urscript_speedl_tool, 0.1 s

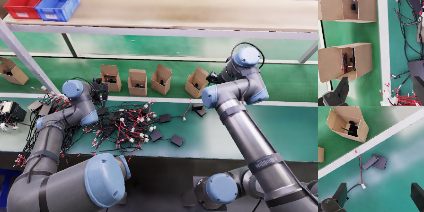R 308 678 543, 0 95 31, 85 17 -51, 88. L -326 777 589, 6 82 57, -9 57 -81, 88. Camera 1015, 1 84 54, 100 -1 0

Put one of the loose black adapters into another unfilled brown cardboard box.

speedl(in_tool([-0.004, -0.062, 0.255, -0.27, -0.23, 1.00]), a=5) # right
rq_move(0) # right
speedl(in_tool([0.000, 0.000, 0.000, 0.00, 0.00, 0.00]), a=5) # left
rq_move(0) # left
